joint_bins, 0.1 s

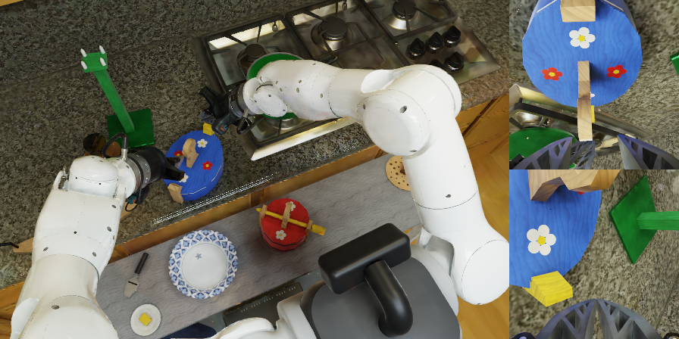R joints 47 -98 -76 -84 71 -18 7, 597 57 128, 50 45 -74, 55 49 67, 0. L joints -72 -50 88 -107 70 -11 30, 501 173 166, 46 -49 -74, 74 67 1, 34. Camera 1 194 977, 42 -20 -89, -43 -90 0

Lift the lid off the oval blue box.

126 127 128 124 127 130 123 0 135 127 124 127 127 131 122 103
